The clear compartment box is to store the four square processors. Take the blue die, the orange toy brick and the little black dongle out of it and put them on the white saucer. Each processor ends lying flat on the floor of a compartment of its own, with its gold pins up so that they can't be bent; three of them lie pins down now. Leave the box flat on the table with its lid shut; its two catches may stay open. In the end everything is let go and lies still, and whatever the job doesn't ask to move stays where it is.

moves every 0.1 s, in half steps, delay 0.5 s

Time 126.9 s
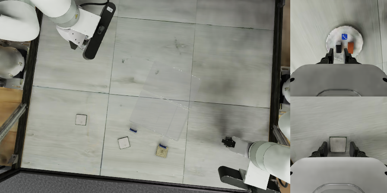C586 R585672220501600500596499472051e635528260 L449664314501600500537500593023e374528294

R500504500
hold
hold
hold
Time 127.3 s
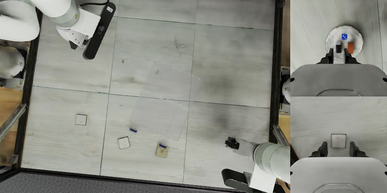C586 R585667220500600499596499473051e643527261 L449664314501600500537500593023e374528294

R500504500
R500506500
R500518502
R500526502
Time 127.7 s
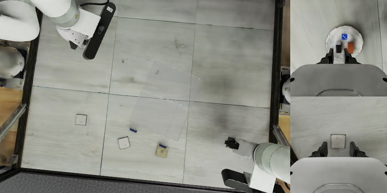C586 R585667220500600499596500473051e642527261 L449664314501600500537500593023e374528294

R506528502
R504526500
R502516502
R502508502
R500502500500500500479
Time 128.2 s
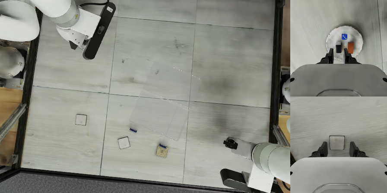C586 R584669220499600499596500473051e639528260 L449664314501600500537500593023e374528294

R500502500500500500479
R500500500500500500485
hold
hold
